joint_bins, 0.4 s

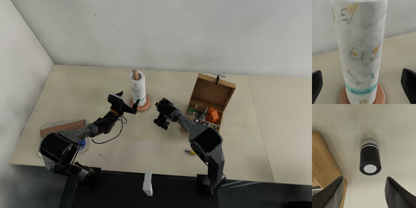R joints 42 111 -78 -24 57 -96, 352 -100 104, 32 -19 -93, 52 86 0, 50. L joints -25 91 -33 0 -37 0, 387 127 194, 88 -38 -29, -39 -92 0, 99. Camera -97 -41 1021, 48 2 -88, 6 -100 1

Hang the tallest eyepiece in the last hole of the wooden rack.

129 130 125 131 129 128 131 128 128 128 128 128 128 254
